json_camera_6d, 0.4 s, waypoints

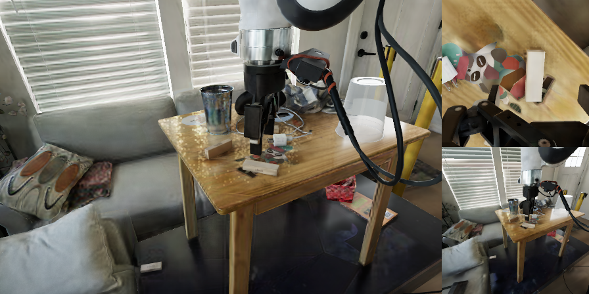R 86 -7 517, 6 88 47, -41 45 -79, 87. Camera 310, -7 -88 -48
{"arm": {"position": [0.086, -0.007, 0.517], "rotation": [0.910, 0.150, -0.386, -0.410, 0.453, -0.791], "gripper": 0.087}}

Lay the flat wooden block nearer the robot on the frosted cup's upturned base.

{"arm": {"position": [0.081, -0.004, 0.516], "rotation": [0.908, 0.145, -0.393, -0.413, 0.460, -0.786], "gripper": 0.088}}
